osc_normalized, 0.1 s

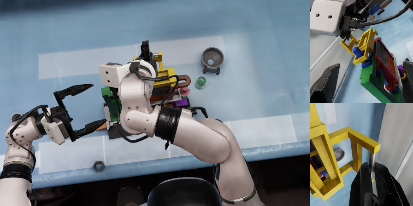R 381 24 313, 70 -18 -69, 71 7 71, 7. L 288 155 281, 31 -95 -6, -79 -22 -58, 83. Camera 86 37 952, 28 -3 -96, -10 -100 0

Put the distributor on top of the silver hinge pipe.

[0.002, 0.002, -0.008, 0.000, 0.000, 0.000, 1.00, 0.000, 0.000, 0.000, 0.000, 0.000, 0.000, -1.00]
